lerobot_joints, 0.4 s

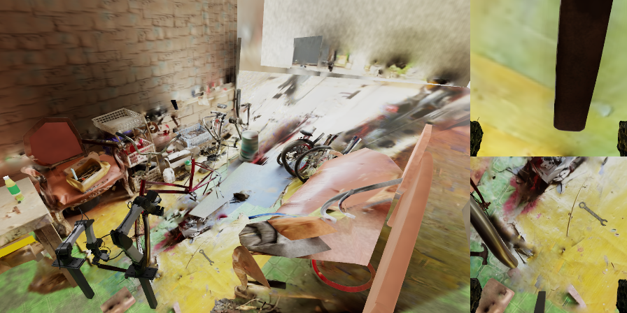R joints -14 77 99 -84 -6 -11, 277 -327 785, 47 0 -88, -3 -100 -2, 94. L joints 14 187 81 20 0 105, 275 344 71, 5 1 -100, -100 2 -5, 94. Camera -818 -1054 2013, 84 11 -53, 13 -99 0
{"right_j1.pos": -14.1, "right_j2.pos": 77.5, "right_j3.pos": 98.9, "right_j4.pos": -84.1, "right_j5.pos": -6.4, "right_j6.pos": -11.1, "right_grip.pos": 100, "left_j1.pos": 13.6, "left_j2.pos": 187.4, "left_j3.pos": 80.6, "left_j4.pos": 19.9, "left_j5.pos": -0.4, "left_j6.pos": 105.0, "left_grip.pos": 100}

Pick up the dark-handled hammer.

{"right_j1.pos": -14.1, "right_j2.pos": 77.5, "right_j3.pos": 98.9, "right_j4.pos": -84.1, "right_j5.pos": -6.4, "right_j6.pos": -11.1, "right_grip.pos": 100, "left_j1.pos": 13.2, "left_j2.pos": 188.6, "left_j3.pos": 80.6, "left_j4.pos": 17.9, "left_j5.pos": -0.7, "left_j6.pos": 106.1, "left_grip.pos": 100}
